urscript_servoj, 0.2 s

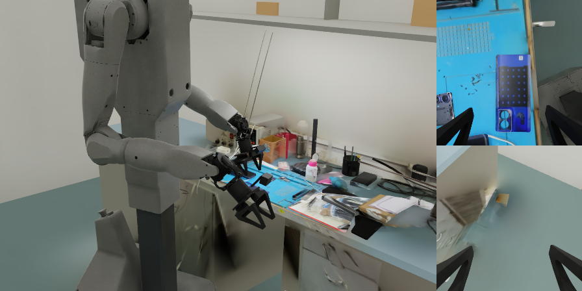R joints 6 -9 -1 96 -1 -39 0, 593 -297 226, 78 -8 -62, 0 -99 13, 89. L joints -33 28 -2 -104 3 42 20, 314 322 93, 38 -15 -91, -41 -91 -3, 83. Torso joints -65. Base. Camera 955 -1396 879, -40 85 -34, 90 43 0
servoj([0.1077, -0.1486, -0.0169, 1.6835, -0.0181, -0.6838, -0.0013]) # right
rq_move(3) # right
servoj([-0.5691, 0.4820, -0.0271, -1.8190, 0.0439, 0.7415, 0.3446]) # left
rq_move(20) # left
set_torso([-0.065])
set_base([0.000, 0.000, 0.0000])

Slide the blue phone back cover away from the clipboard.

servoj([-0.5725, 0.4839, -0.0311, -1.8126, 0.0439, 0.7415, 0.3446]) # left
rq_move(16) # left
set_base([0.000, 0.000, -0.0004])
